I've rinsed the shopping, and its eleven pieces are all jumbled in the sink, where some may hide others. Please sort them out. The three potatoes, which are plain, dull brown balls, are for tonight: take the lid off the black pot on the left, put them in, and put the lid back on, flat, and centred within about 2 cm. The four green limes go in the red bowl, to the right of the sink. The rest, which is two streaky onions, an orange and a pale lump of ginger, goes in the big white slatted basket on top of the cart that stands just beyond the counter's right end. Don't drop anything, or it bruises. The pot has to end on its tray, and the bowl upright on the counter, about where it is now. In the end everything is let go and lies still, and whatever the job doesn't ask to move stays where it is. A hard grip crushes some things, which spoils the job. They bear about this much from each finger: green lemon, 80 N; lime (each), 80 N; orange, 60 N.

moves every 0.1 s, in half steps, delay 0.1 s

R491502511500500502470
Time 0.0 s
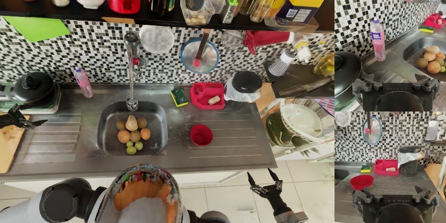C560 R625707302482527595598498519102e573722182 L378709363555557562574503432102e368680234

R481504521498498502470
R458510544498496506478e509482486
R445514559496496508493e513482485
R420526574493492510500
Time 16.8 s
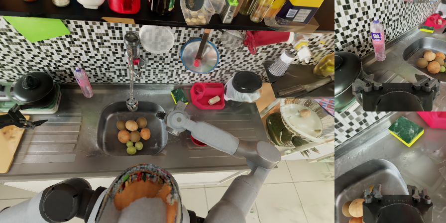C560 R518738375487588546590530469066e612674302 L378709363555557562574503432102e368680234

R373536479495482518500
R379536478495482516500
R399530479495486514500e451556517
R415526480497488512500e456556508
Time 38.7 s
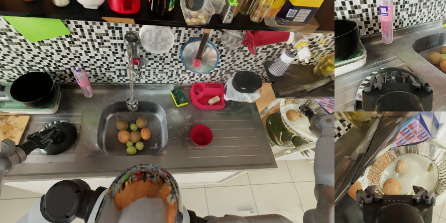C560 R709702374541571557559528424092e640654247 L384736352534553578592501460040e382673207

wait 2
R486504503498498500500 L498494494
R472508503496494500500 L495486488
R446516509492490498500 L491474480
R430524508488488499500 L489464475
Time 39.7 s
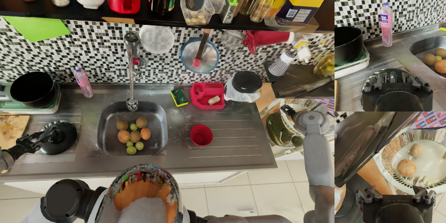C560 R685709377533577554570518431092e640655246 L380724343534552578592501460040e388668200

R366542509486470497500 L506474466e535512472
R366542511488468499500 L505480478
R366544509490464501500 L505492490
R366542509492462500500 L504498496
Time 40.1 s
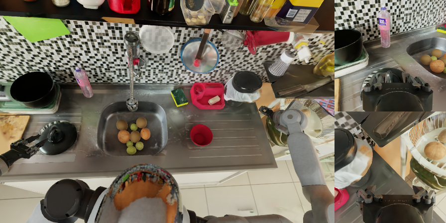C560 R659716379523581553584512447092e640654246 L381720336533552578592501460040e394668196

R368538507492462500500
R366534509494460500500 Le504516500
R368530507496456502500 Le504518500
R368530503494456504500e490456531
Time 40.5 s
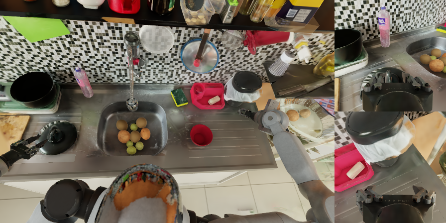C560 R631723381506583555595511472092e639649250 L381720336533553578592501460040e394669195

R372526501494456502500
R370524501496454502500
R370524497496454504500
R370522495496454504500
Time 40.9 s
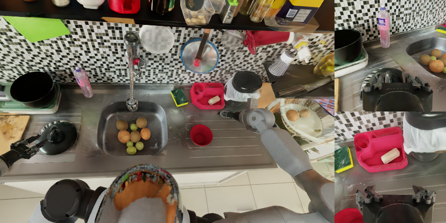C560 R604728382486585552599514504092e637642258 L381719336534553578592501460040e394670195

R369520493494452504500e477474559
R367522489494452506500e473476565
R373518491496452504500
R373518489496452504500
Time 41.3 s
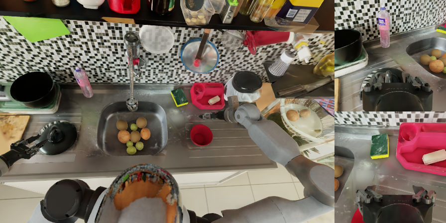C560 R576731380466585541591518538092e632638270 L381719336534553578592501460040e394670195

R371520485496450506500
R369518485496450506500
R369518487498450506500 Le502510500
R367518485498450508500 Le502510500
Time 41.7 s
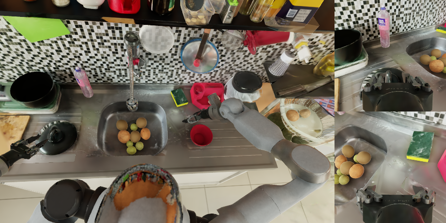C560 R550736376451584523571523567092e624637285 L381720336534553578592501460040e394670195

R371530481498450508500e429504590
R373538481498452506500e421512590
R390556474496454504500
R398566471496458504500
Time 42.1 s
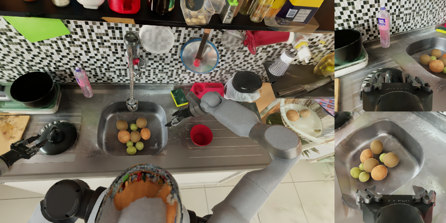C560 R524742371442581502541527587092e610639302 L381720336534553578592501460040e395671195

R419560476496468504500
R433552479496474504500
R455540488498482502500
R468530492500488502500e481538517
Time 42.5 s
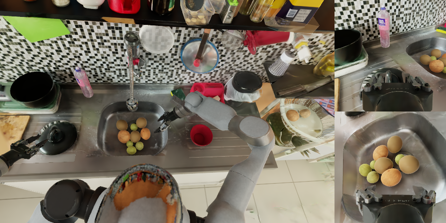C560 R508752365441579486519530594092e598647313 L381719336534553578592501460040e395671195

R486516497e498528504
R490500501
R496492504
R498494504
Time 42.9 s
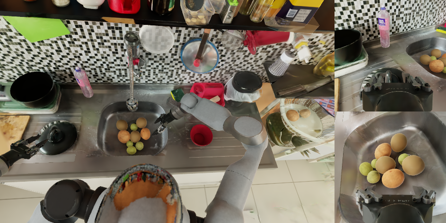C560 R506756364441579484515530594092e596651315 L381719336534553578592501460040e395671195

R496494502
R496494502
R498496502
hold
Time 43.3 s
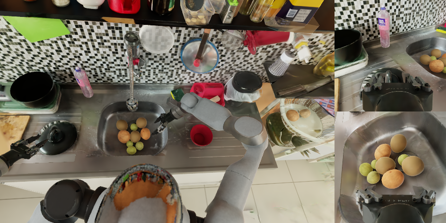C560 R505756364441579484515530594092e596651315 L381720336534553578592501460040e395671195

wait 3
R492508498
R486518495
R471536489
R461546486
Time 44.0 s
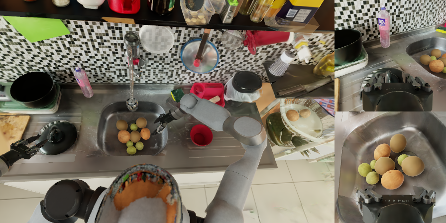C560 R504758364441579485515530594092e595653316 L381720336534553578592501460040e395671195

R457548484e486552509
R461546488e488556507
R466538492
R472534493
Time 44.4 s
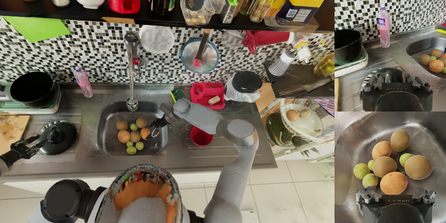C560 R497767362441579484515530594092e593661317 L381720336534553578592501460040e395671195

R478524495
R482518495
R490508499e498520498
R494502500e502514498
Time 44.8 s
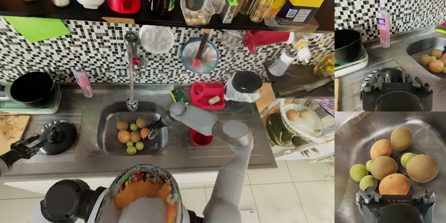C560 R493772361441579484515530594092e590665318 L381720336534553578592501460040e395671195

hold
hold
R500500500500500500460
R500500500500500500460
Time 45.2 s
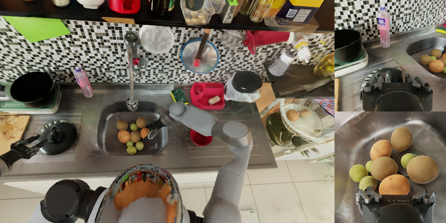C560 R493772361441579484515530594088e590666318 L381720336534553578592501460040e395671195

R500500500500500500460
R500500500500500500460
R500500500500500500460
R500500500500500500460
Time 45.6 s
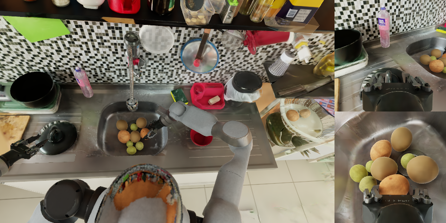C560 R493772361441579484515530594069e590666318 L381720336534553578592501460040e395671195

R500500500500500500460
hold
R500500500
R500502500
R500502500
R504492500
R510482501
R516464505
R520450507
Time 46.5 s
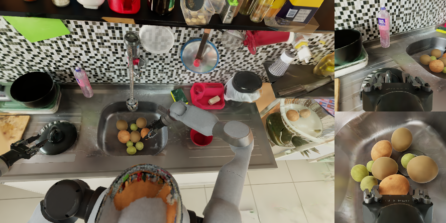C560 R494770361441579484515530594069e592665317 L381719336534553578592501460040e395671195

R529436513502502500490
R535426518502506500490e543466478
R549414527506514500490e558460465
R558408533510520501490
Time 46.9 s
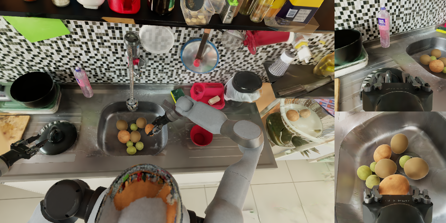C560 R501758363441580487519529594069e599658314 L381719336534553578592501460040e395671195

R574402538514526499490
R584402540516530497490
R592406539516532497490
R596410539518534499490e564446421
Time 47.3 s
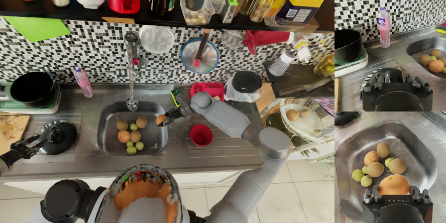C560 R517741372442581506538521590069e613648301 L381719336534553578592501460040e395671195

R604416539518538497490e562450415
R612426534518538495490
R616434528516538495490
R614430528518538497490
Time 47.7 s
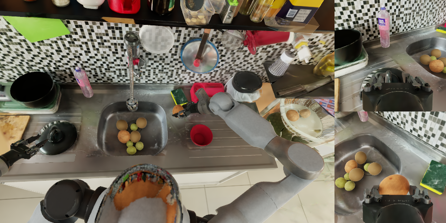C560 R539725381449580532562509578069e626641285 L381719336534553578592501460040e395671195

R612424528520538497490
R612426526518538497490e530482420
R613426524518538497490e524482425
R619432522518538495490
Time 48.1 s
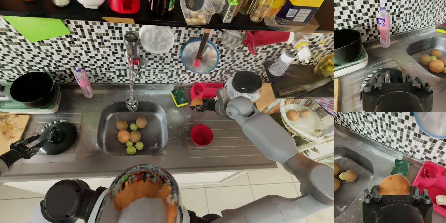C560 R562710387463576554582498558069e633639268 L381719336534553578592501460040e395671195

R623440516516538495490
R621438514516536495490
R619434512518536495490
R619428512518536495490
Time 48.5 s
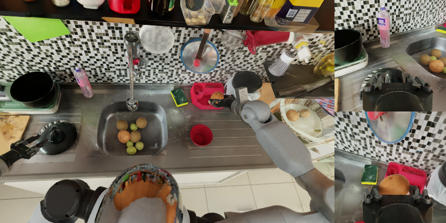C560 R588699391484570570594490532069e637639255 L381719336534553578592501460040e395671195

R619428510516534495490e504494460
R621428510516534495490e502492466
R628436505514534493490
R628444499510534495490
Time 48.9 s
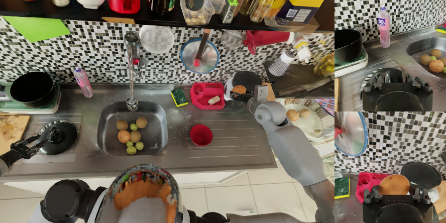C560 R612684394505561579599484507069e638639248 L381719336534553578592501460040e395671195

R630444495510532495490
R632442495510532493490
R634444491510530493490
R630446489508528496490
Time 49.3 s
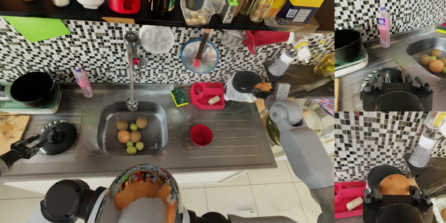C560 R638674393525556579597481483069e639640244 L381719336534553578592501460040e395671195

R637454485508530496490
R637458483508528496490
R639472477504526496490
R641484473502526496490
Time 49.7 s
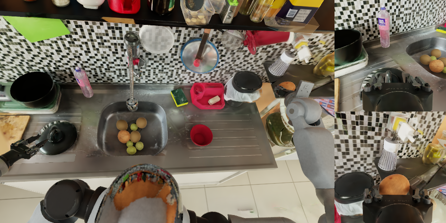C560 R665667390542552575591479464069e639640243 L381719336534553578592501460040e395671195

R641504469500524496490
R638520467498524496490
R638532463494522496490
R634536463494520496490
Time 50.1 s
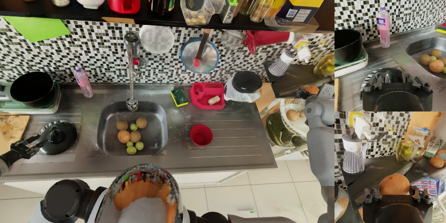C560 R693667384555551567583477450069e639640244 L381719336534553578592501460040e395671195

R634542461492520498490
R632548459492520498490
R628556463490518497490
R624566466490518497490
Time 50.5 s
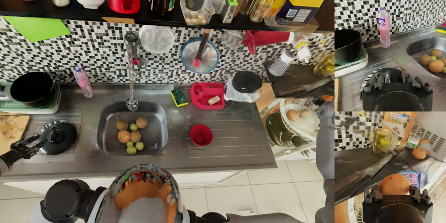C560 R719675377563553557576474441069e638640249 L381719336534553578592501460040e395671195

R615574472490516497490
R607578474490514497490
R589584481490512495490
R575586486492512494490
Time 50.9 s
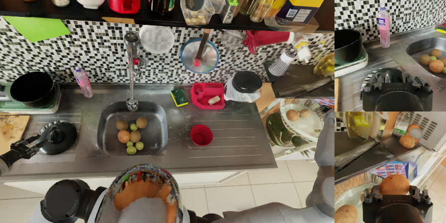C560 R740690373568555548570469436069e636643262 L381719336534553578592501460040e395671195

R552588491492508496490
R540584494494506494490
R524576495498504496490
R508574496
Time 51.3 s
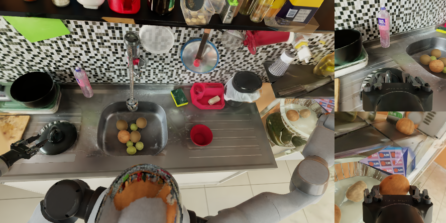C560 R749708372572555542566465434069e633653275 L381719336534553578592501460040e395671195

R502560500
R500554502
R500544502
R500536502
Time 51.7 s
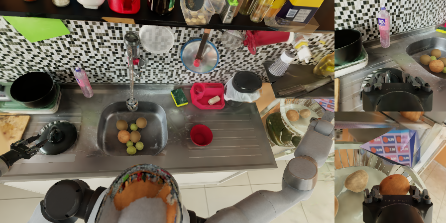C560 R750720372572555542566465434069e631660278 L381719336534553578592501460040e395671195

R500526502
R500520504
R500508502
hold
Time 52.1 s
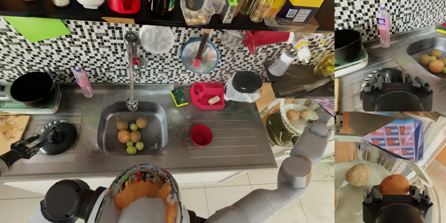C560 R749726372572556542566464434069e630663280 L381719336534553578592501460040e395671195

R500496504
R502494502
R502494500
hold
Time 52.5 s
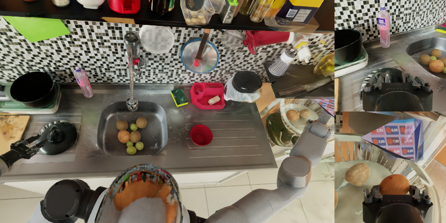C560 R749726372572555542566464434069e630664280 L381719336534553578592501460040e395671195

hold
R504496500
R502498500
hold
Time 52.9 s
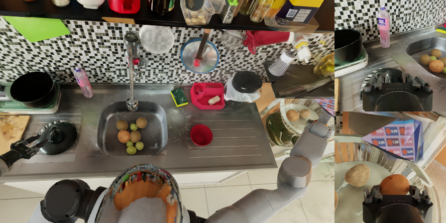C560 R750725372572555542566465433069e630664280 L381719336534553578592501460040e395671195

R496504502
hold
hold
R500500500500500500514
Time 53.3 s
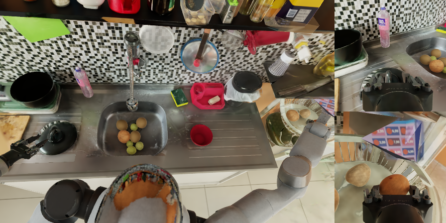C560 R749726372572555542566465434069e630664280 L381719336534553578592501460040e395671195

R500500500500500500514
R500500500500500500511
hold
hold
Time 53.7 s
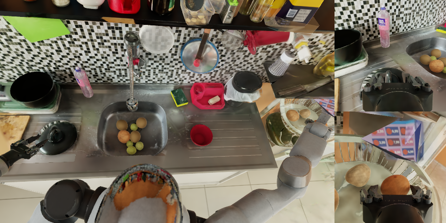C560 R749726372572555542566465434081e630664280 L381719336534553578592501460040e395671195

hold
hold
R496492500
R490482501
R482466499
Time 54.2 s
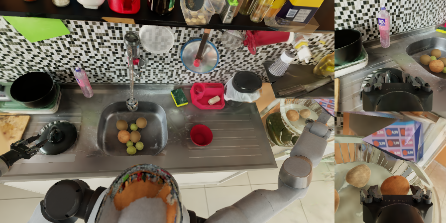C560 R749724373572555542565464433081e631662278 L381719336534553578592501460040e395671195

R474460499
R464444502
R458436502
R436436505496494502500
